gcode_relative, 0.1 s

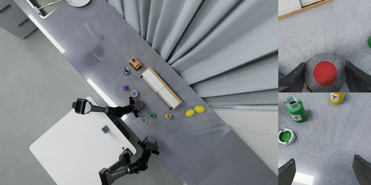R 261 -298 140, 63 22 -74, 33 -95 0, 69. L 375 -46 58, 66 -26 -71, -38 -92 -1, 51. Camera 358 -55 1299, 6 7 -100, 75 -66 0

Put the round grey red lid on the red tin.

T1 G91 G1 X0.0 Y0.0 Z0.0 A0.0 B0.0 C0.0 S69.9
T2 G91 G1 X-0.3 Y-0.3 Z-0.6 A0.0 B0.0 C0.0 S10.3
